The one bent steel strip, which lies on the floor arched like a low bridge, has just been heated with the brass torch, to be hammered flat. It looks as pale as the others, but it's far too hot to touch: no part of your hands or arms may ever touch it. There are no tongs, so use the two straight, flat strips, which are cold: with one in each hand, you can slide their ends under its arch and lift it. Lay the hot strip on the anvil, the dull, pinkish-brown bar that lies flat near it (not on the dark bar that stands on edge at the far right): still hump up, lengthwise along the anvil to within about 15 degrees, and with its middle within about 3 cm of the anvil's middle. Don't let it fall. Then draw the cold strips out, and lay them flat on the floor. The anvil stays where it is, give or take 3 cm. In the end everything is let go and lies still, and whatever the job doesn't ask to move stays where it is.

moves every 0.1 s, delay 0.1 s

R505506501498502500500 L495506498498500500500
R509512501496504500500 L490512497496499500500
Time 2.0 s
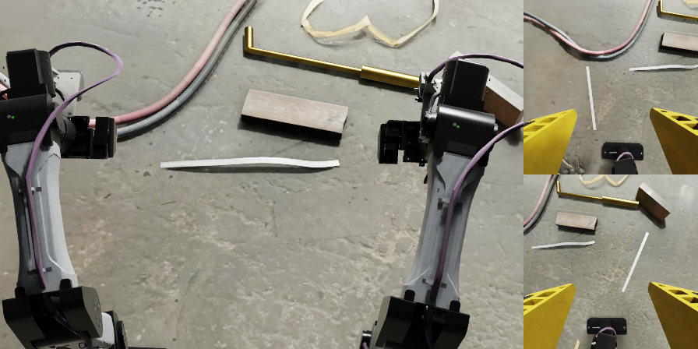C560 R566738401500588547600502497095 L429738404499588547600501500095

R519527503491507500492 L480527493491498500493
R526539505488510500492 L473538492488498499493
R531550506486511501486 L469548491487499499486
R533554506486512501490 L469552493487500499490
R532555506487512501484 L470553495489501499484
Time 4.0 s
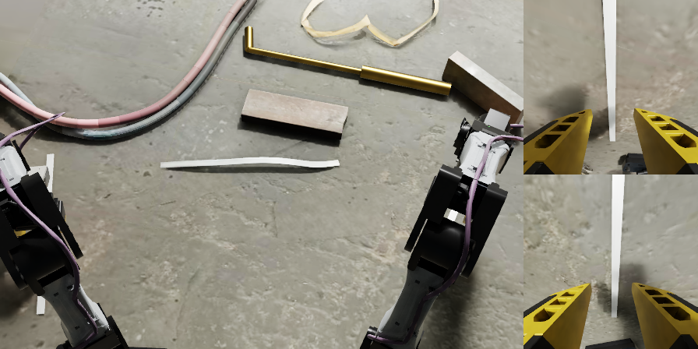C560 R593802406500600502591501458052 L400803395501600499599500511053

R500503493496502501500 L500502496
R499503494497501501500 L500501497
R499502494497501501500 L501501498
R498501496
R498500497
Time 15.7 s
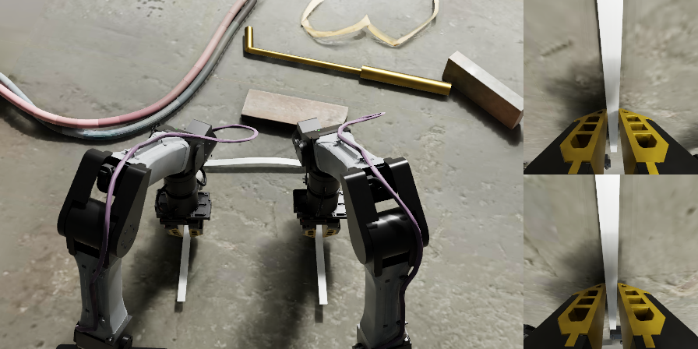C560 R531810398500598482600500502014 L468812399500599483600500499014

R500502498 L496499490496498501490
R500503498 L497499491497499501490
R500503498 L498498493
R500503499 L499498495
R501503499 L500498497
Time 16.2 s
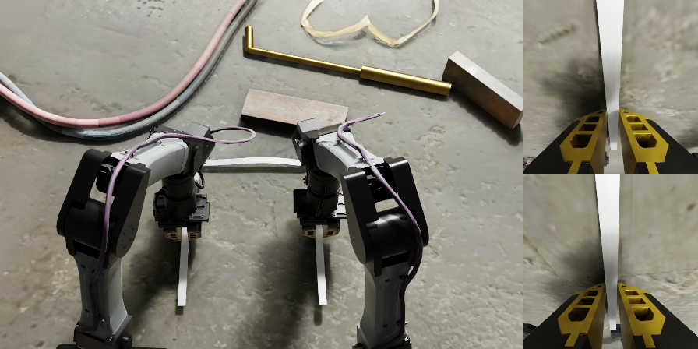C560 R531810398500598481600500501014 L467812396499598480600501502014

R501503499
R501502498
R501502498 L501500502
R501502498 L501500503
R501502498 L501500503
R501502498 L501500503
R501502498 L501500503
R501502498 L501500503
R501501498 L501500503
R500501498 L501500503
L501500503
L501500503
L501500502
L501500502
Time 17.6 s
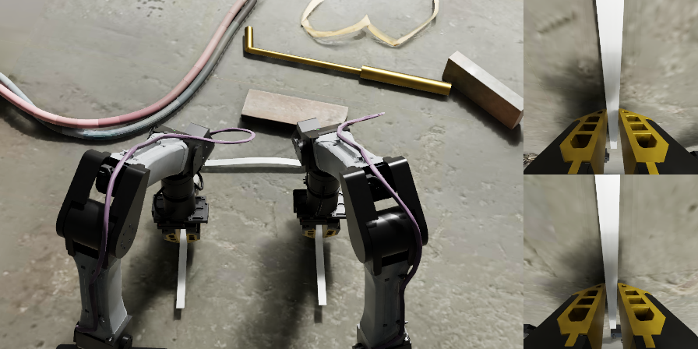C560 R531810398500598481600500501014 L467812396499598479600501502014

R501500499501499500490 L501499503
R500498500 L501497504
R500496501503500500490 L501496505
R500494502503500500490 L501495506
R500492503504500500490 L501493506502500499490
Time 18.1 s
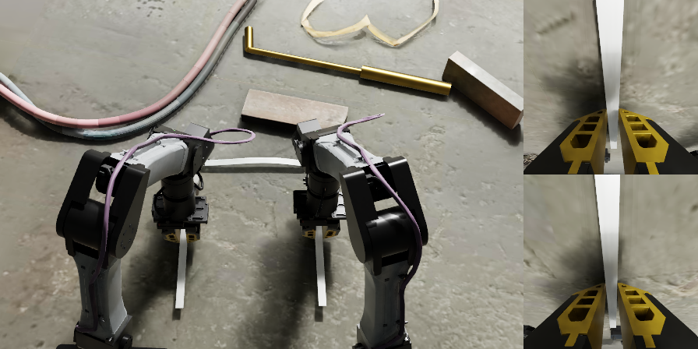C560 R531811398500598482600500501014 L467812395499598479600501501014

R500490503505500500490 L501492507
R500484505505500500490 L501487509504499499490
R500478505506500501490 L502482510505499500490
R499469507507500501490 L502474512506499500490
R499460509508500501490 L502468514507498500490
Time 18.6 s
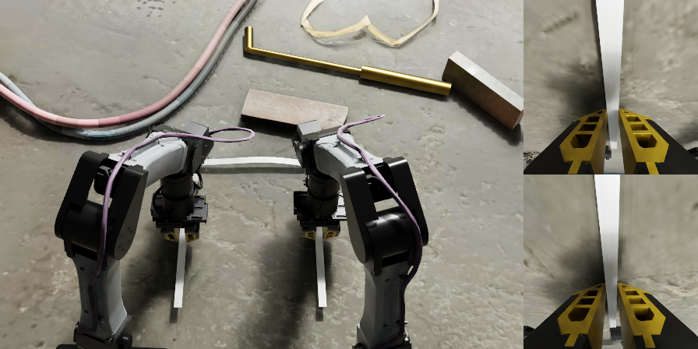C560 R531810397500598481600500501014 L466809395499598479600501500014

R498457513510500501490 L502468514507498500490
R497457517511499501490 L501471512506498500490
R497465516511500501490 L500480509505499500490
R498473514509500501490 L500488507503499501490
R498478512509500501490 L500492507503498501490
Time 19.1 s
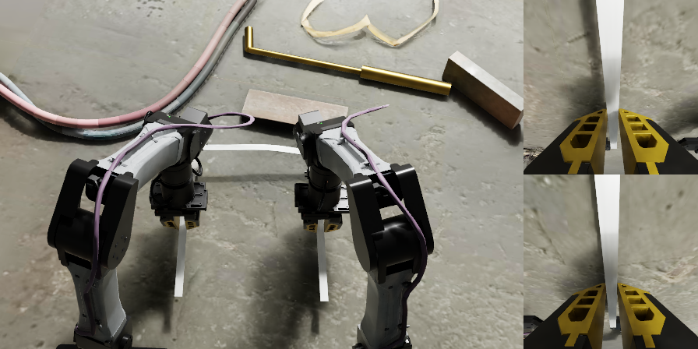C560 R531803397500598483600500501014 L467801397500598482600500500014

R498480513509500501490 L500493509504498501490
R497480514509500501490 L501494510504498500490
R497480514509500501490 L501494511505498500490
R498482513509500501490 L501495510504499500490
R499488510507500501490 L500497507503499501490
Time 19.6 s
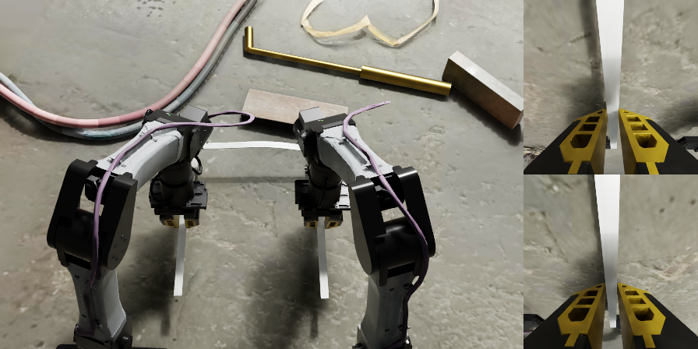C560 R531799399500599487600500501014 L467800398500599483600500500014

R499495505503500500490 L500498505
R499501503 L500499503
R500502502
R501503501
R500503500
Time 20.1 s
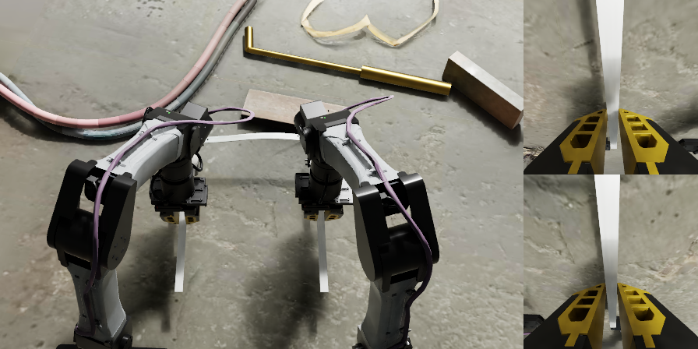C560 R531797400499600491600501501014 L467799399500599485600500501014

R500503500
R500503500
R500503500
R500503500
R500503500
R500502500
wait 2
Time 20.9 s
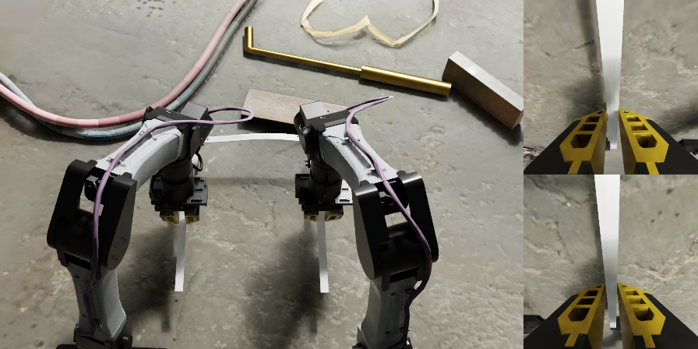C560 R531798400500599490600500501014 L467799399500599485600501501014

hold
R501500502499501500490 L502500503499501499490
R502500504497501500490 L503500507498501499490
R505497509497503500490 L506498514497503499490
R508493512497504500490 L507499518495505500490
R512491513497505501490 L508502521493507501490
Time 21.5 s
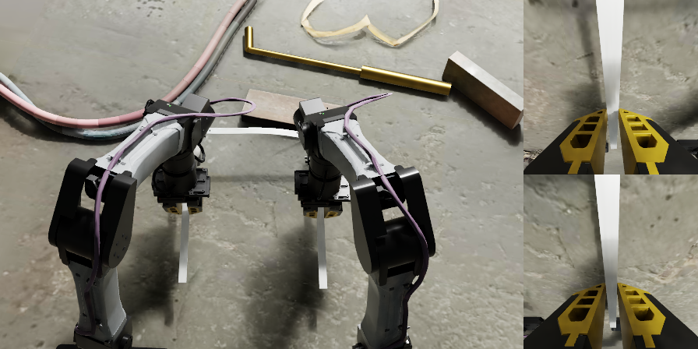C560 R531798403500599489600500500014 L469796404501599489600499501014

R514492513497506501490 L508503522493508501490
R514495513496506501490 L508505523493509502490
R514497512496506501490 L508506523493509502490
R513498513496506501490 L508508523492509502490
R512498513496506501490 L508509522492510502490
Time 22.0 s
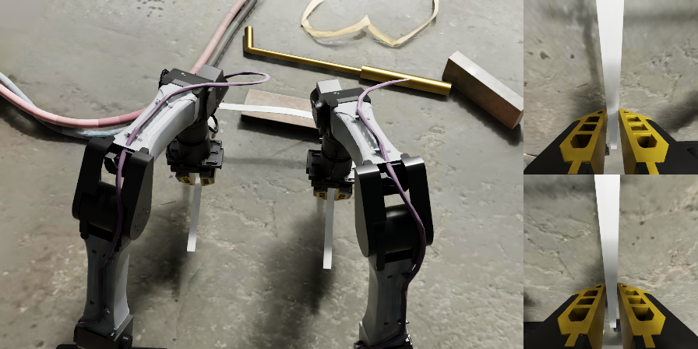C560 R537796412499599489599500490014 L475794420501599489600498493014

R511498513496506501490 L508511521492510503490
R511499512496506501490 L508511519492510503490
R510503510497506501490 L506515516493509503490
R509506508498506501490 L505518512494508502490
R507509504499505501490 L502522504494507502490
